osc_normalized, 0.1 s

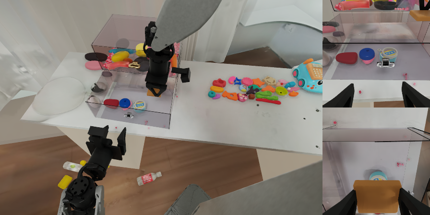R 474 -259 152, 4 3 -100, -57 82 0, 52. L 473 -56 102, 57 -79 -25, -81 -58 0, 61. Base. Head -45 55. Camera 186 4 597, 41 -39 -82, -70 -71 0

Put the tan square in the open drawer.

[0.063, 0.047, -0.034, -0.004, -0.003, 0.015, 0.00, 0.000, 0.000, 0.000, 0.000, 0.000, 0.000, -0.39, 0.000, 0.000, 0.000, 0.000, 0.000]
